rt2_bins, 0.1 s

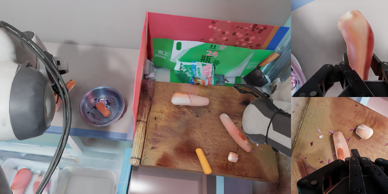R 442 -311 171, 0 0 -100, -46 89 0, 0. L 557 442 55, 1 1 -100, 35 94 1, 41. Camera 112 0 882, 51 8 -85, 16 -99 0

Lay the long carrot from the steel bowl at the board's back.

0 128 128 128 128 128 128 255 128 120 145 128 128 136 251
